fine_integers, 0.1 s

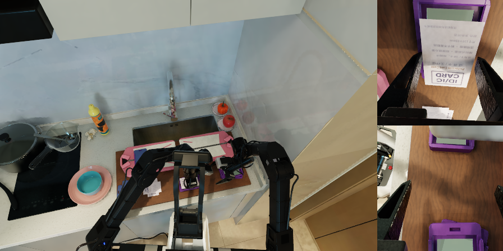R 319 -125 68, -18 72 -67, 97 25 0, 86. L 286 4 49, -1 0 -100, -97 -25 1, 52. Camera -104 2 1071, 57 1 -82, 4 -100 1
31941,-12462,6820,-14689,-18987,-6597,8629,28572,354,4903,24748,-19200,-112,5220

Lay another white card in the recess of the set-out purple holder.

31821,-12278,6850,-14643,-19029,-6560,8594,28751,157,4775,24706,-19341,-4,4128
